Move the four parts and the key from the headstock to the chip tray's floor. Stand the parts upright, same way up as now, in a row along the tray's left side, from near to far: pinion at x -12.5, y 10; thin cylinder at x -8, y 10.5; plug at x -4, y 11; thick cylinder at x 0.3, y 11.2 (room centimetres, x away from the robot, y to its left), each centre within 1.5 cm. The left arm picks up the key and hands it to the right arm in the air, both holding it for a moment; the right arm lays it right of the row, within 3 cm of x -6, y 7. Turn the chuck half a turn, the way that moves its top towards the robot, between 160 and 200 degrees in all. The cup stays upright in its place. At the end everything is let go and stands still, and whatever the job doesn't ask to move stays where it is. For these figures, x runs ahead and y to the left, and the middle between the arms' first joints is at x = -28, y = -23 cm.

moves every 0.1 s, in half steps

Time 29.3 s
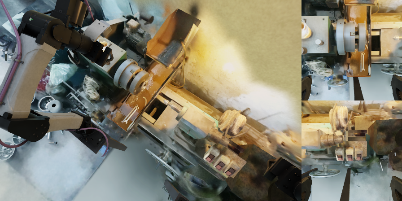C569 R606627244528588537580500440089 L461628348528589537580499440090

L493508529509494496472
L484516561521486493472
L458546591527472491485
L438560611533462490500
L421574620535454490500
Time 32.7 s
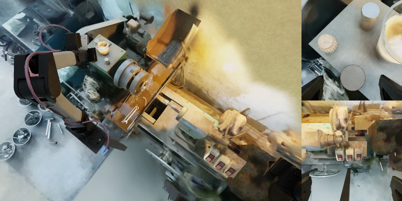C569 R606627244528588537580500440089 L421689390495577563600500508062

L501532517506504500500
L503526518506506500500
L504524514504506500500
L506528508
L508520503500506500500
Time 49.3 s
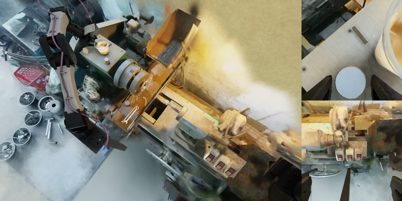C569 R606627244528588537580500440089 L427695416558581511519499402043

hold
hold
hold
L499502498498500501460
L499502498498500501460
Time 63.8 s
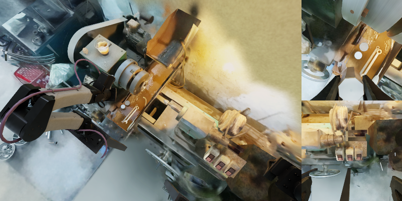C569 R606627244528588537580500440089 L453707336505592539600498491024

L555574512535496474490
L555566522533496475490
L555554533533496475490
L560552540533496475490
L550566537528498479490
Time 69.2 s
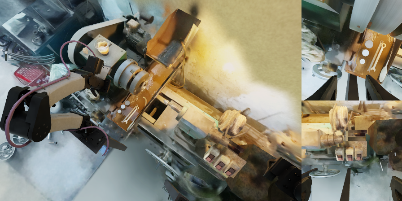C569 R606627244528588537580500440089 L445694347508595530596501472031

L437444629495532498500
L432456633495530498500
L430462632495528498500
L427464631495526498500
L426464629495524498500
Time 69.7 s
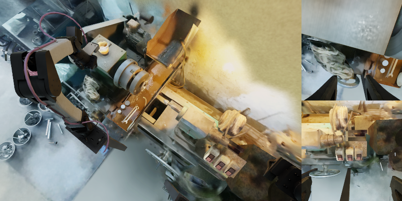C569 R606627244528588537580500440089 L427688375510597523593499464031

L425464627494524496500
L433466615495520498500
L443468602497516497500
L462472575498512496500
L473476559501510497500
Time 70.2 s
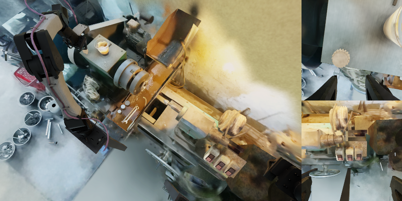C569 R606627244528588537580500440089 L413684399510597522590500457031

L488480533503506497500
L498484520503504497500
L505486511
L505486513505502496500
L504486514505502496500
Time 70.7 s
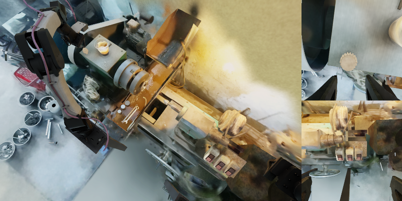C569 R606627244528588537580500440089 L411683401511597521590500456031

L504486514506502498500
L504486514506502498500
L504486514506502498500
L503488512
L503494507
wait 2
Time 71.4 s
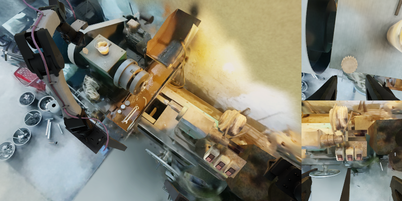C569 R606627244528588537580500440089 L412682403512596523590500456031

hold
hold
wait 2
L495518509503500501524
L491534515507500501524
L490550513505500502514
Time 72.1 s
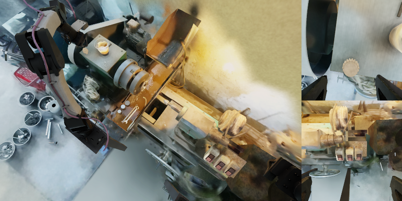C569 R606627244528588537580500440089 L412684404512596525589500455054

L491560504
L492554501
L494546500502500499500
L494538502
L494536502
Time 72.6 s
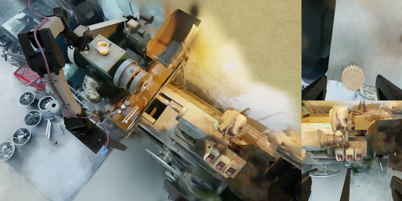C569 R606627244528588537580500440089 L411692404512596525589500455055

L497538497500500500500
L500540494
L501532491497498499500
L501522491
L500512494
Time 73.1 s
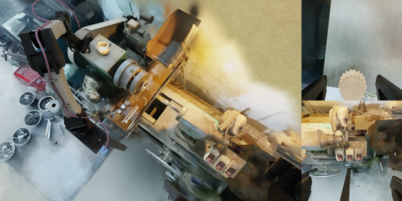C569 R606627244528588537580500440089 L411697404513596524589499455055

L500508494
L500510494
L500508494
L500508494
L500506494
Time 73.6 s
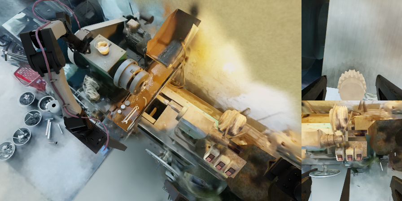C569 R606627244528588537580500440089 L411698403513596523589499455055

L498504496
hold
hold
hold
hold
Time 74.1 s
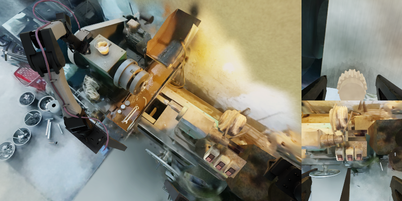C569 R606627244528588537580500440089 L411698403513596524590499455055

hold
L500498500498500501460
L500498500500500500460
L500498500500502500462
L500498500500500500472
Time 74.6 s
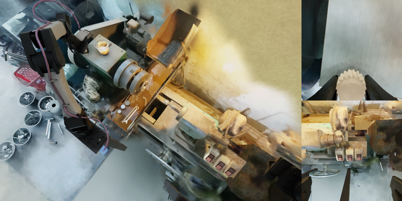C569 R606627244528588537580500440089 L411698403513596523590499456029

L500498500500500500471
L500498500500500500471
L501478493496500500490
L505460485493500499490
L512432482498502501490
L517408484508502503490
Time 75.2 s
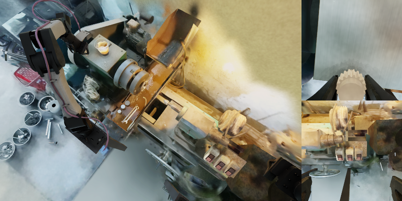C569 R606627244528588537580500440089 L411697400514597519590496456029

L542410461515502505490
L563424432519504505490
L587462398515506505490
L595488390512508503490
L592500389512504503490
